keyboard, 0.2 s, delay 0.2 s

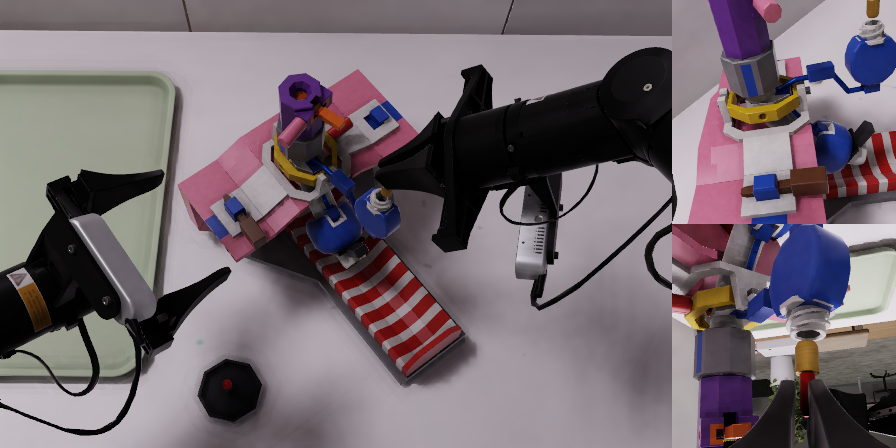R 37 642 352, -78 61 12, -21 -8 -98, 5. L -139 667 314, 75 31 58, 57 15 -81, 98. Camera 864, -1 90 43, 100 1 0

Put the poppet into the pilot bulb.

R> w1 x5 L> z2
